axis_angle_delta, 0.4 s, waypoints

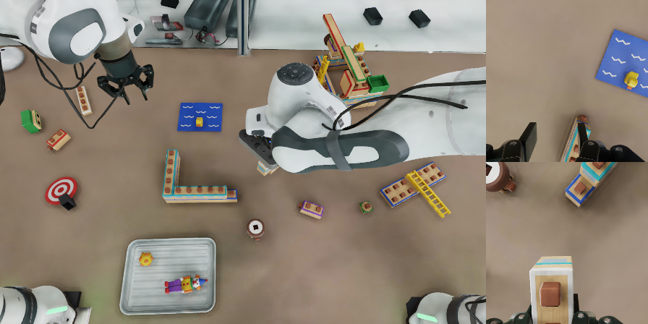R 416 -86 123, -2 4 -100, 71 71 2, 32. L 542 300 245, 0 0 -100, 35 -94 0, 44. Camera 11 -1 904, 45 0 -89, 2 -100 1

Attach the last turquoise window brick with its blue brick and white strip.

right position: -1.1 6.3 0.1; rotation: -0.04 -0.05 1.00 33.3; gripper: 0.0
left position: 0.1 0.0 0.0; rotation: -0.63 0.55 -0.56 0.5; gripper: 4.4
